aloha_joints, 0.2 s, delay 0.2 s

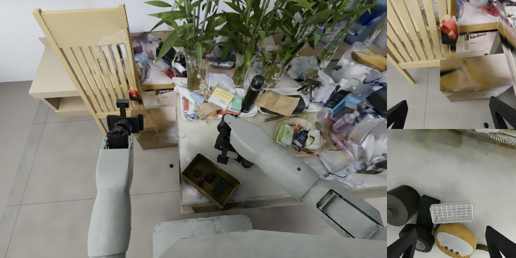R joints -15 -24 43 84 64 26 94, 445 -149 498, -16 -19 -97, 45 86 -24, 73. L joints -6 9 0 -98 1 41 0, 596 288 611, 78 8 -62, -1 -99 -14, 89. Torso joints -445. Base. Head -6 63. Camera 162 52 1324, 44 -5 -90, -10 -100 1
[-0.102, 0.151, -0.002, -1.706, 0.009, 0.711, -0.007, 0.99, -0.262, -0.422, 0.751, 1.472, 1.110, 0.454, 1.649, 0.81, -0.445, 0.000, 0.000, 0.000, -0.102, 1.107]

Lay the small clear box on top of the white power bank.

[-0.102, 0.151, -0.002, -1.706, 0.009, 0.711, -0.007, 0.99, -0.326, -0.460, 0.875, 1.433, 1.073, 0.474, 1.592, 0.85, -0.445, 0.000, 0.000, 0.000, -0.102, 1.107]
